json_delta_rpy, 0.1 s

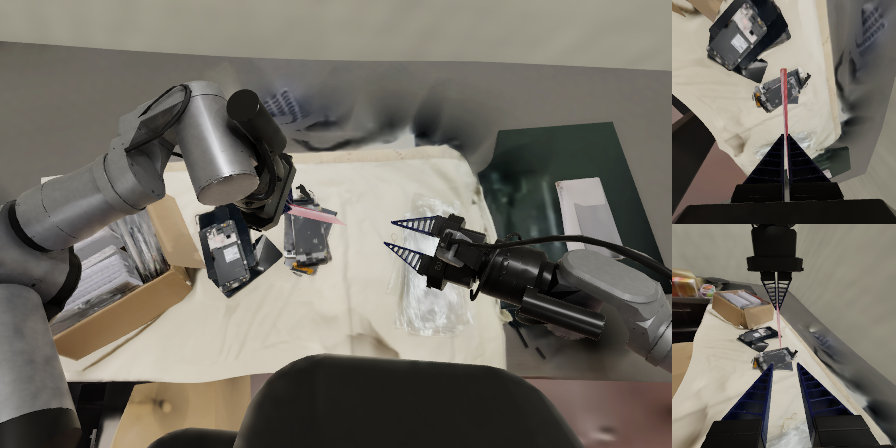R 367 -75 210, 34 90 -27, 93 -29 21, 36. L 405 108 219, 16 -13 -98, 95 -24 19, 7. Camera 146 8 871, 33 2 -94, 6 -100 0

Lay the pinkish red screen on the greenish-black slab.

{"right": {"position": {"x": 3.2, "y": 7.2, "z": -1.6}}, "left": {"position": {"x": -0.5, "y": -8.6, "z": 1.9}, "rotation": {"roll": -0.2, "pitch": -0.2, "yaw": -0.4}, "grip": 0.00}}
